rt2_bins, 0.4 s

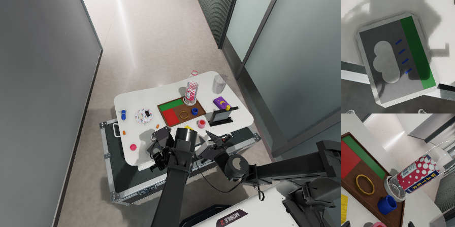R 353 -30 125, 99 10 -10, 14 -67 73, 37. L 339 150 131, 51 11 -86, 21 -98 0, 45. Camera 142 209 709, 52 -20 -83, -37 -93 0

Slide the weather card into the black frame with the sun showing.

0 105 155 110 90 118 137 150 128 128 128 128 128 128 124
